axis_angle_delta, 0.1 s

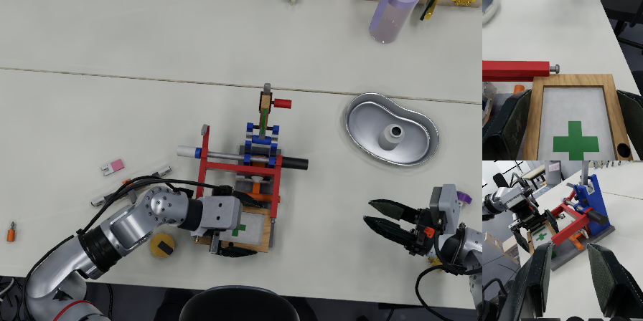R 233 -191 143, 37 92 -11, 80 -38 -46, 31. L 212 -13 67, -7 -89 -46, -100 9 -1, 71. Camera 68 2 925, 29 1 -96, 5 -100 0

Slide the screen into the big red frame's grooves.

right gripper: 3.2
left position: 1.0 -0.1 0.2; rotation: -0.18 -0.62 0.76 1.8; gripper: 3.0
